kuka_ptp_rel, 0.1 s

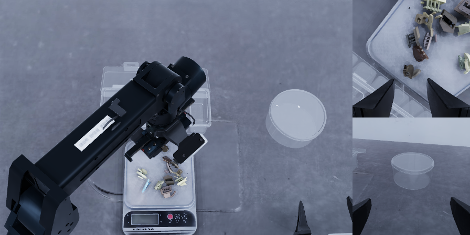R joints 0 1 1 -13 -5 -3, 238 -291 112, 97 8 -22, 9 -99 4, 88. L joints -39 134 130 -81 -1 97, 375 18 75, 4 -2 -100, -70 71 -4, 34. Camera 8 14 892, 46 -3 -89, 2 -100 4

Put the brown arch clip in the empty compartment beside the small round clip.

L: PTP_REL {A1 0.00, A2 -0.18, A3 -1.05, A4 0.80, A5 0.01, A6 -0.10}
L: GRIP(34.8)
